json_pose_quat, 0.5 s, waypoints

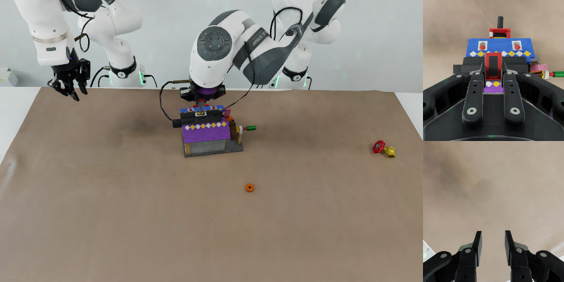R 441 -414 252, 0 -1 -100, 86 -51 1, 32. L 444 -39 234, -45 -8 -89, -13 99 -2, 23. Camera 1073 -34 853, -60 3 -80, 2 100 3
{"right": {"position": [0.441, -0.414, 0.252], "rotation": [0.004, 0.870, 0.493, -0.001], "gripper": 0.032}, "left": {"position": [0.444, -0.039, 0.234], "rotation": [0.234, 0.062, -0.970, 0.026], "gripper": 0.023}}

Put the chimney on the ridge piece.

{"right": {"gripper": 0.031}, "left": {"position": [0.444, -0.038, 0.229], "rotation": [0.235, 0.060, -0.970, 0.027], "gripper": 0.000}}
